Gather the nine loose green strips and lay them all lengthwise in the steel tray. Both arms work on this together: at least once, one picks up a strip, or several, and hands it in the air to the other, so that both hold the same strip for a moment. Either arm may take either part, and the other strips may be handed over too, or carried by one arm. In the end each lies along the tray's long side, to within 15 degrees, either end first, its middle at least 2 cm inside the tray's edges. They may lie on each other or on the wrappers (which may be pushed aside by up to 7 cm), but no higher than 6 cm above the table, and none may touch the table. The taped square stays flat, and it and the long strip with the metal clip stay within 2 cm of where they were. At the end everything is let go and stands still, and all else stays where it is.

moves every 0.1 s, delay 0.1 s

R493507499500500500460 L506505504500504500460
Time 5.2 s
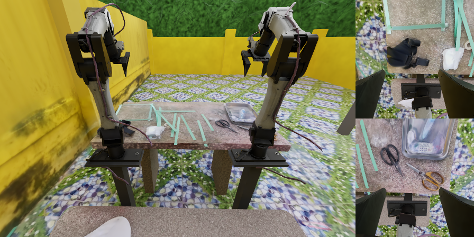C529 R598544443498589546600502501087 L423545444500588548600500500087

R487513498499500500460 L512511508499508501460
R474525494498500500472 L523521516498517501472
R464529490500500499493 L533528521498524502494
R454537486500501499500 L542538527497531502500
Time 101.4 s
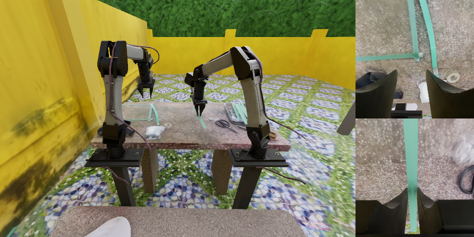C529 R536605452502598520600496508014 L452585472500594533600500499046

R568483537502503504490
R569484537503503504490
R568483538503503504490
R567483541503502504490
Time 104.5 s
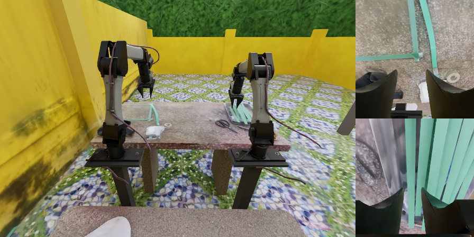C529 R599607483502598518599500489028 L452585472500594533600500499046

R501450504512500499500
R501444496522501498500
R501433492533501496500
R500437486533500496500
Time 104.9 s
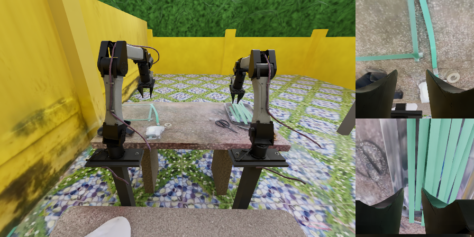C529 R600597485503595531599501489028 L452585472500594533600500499046

R500450483527500497500
R500472484517500498500
R500487485510500499500
R500493489506501499500
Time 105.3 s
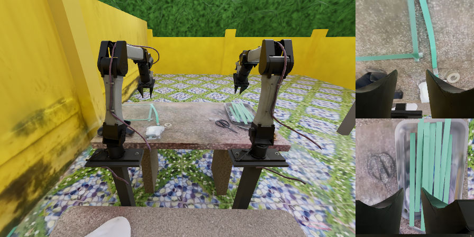C529 R600581483506581558599501489028 L452585472500594533600500499046

R500493492504501499500
R500492494503500499500
R500492494503500500500
R500492494503500500500
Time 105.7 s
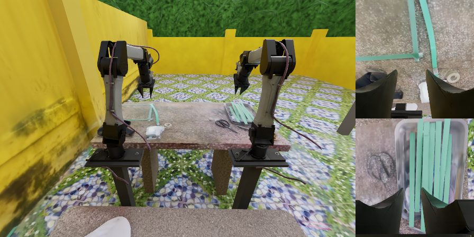C529 R600581482506580560599501489028 L452585472500594533600500499046

R500492494503500499500
R500492496
R500495498
hold
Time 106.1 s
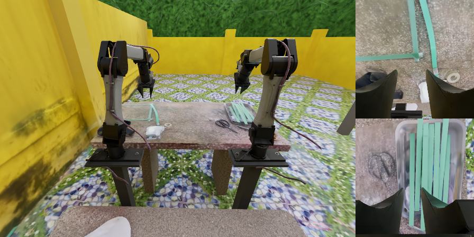C529 R600579481506578562599501489028 L452585472500594533600500499046

R500502499
hold
hold
hold
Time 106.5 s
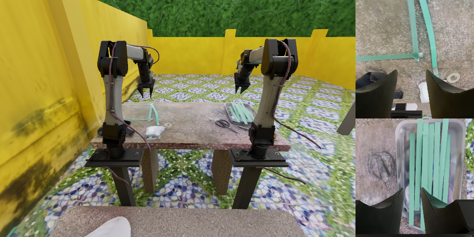C529 R600579480506578562599501489028 L452585472500594533600500499046

hold
hold
hold
hold
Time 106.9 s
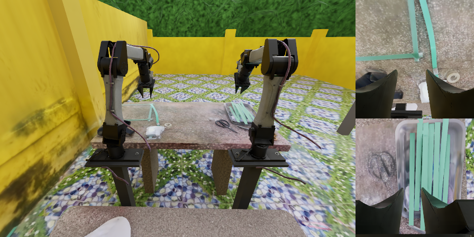C529 R600579480506578562599501489028 L452585472500594533600500499046

hold
hold
hold
hold
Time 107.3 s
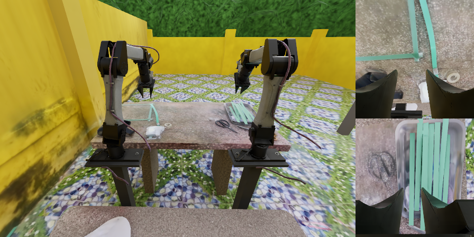C529 R600579480506578562599501489028 L452585472500594533600500499046

hold
hold
hold
hold
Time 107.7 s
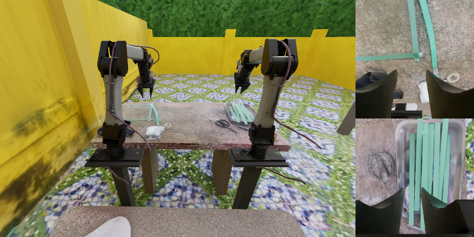C529 R600579480506578562599501489028 L452585472500594533600500499046

done
